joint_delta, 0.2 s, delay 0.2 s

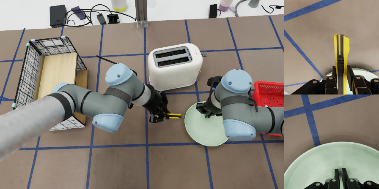R joints 86 -81 132 -143 -91 8, 432 -270 18, 0 0 -100, -22 -98 0, 9. L joints -114 -110 -113 -45 58 -95, 415 -85 85, -16 -48 -87, 95 -31 0, 20. Camera 173 -23 799, 43 4 -90, -2 -100 -6

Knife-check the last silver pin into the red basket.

R566416471615498505491 L500500500500500500480
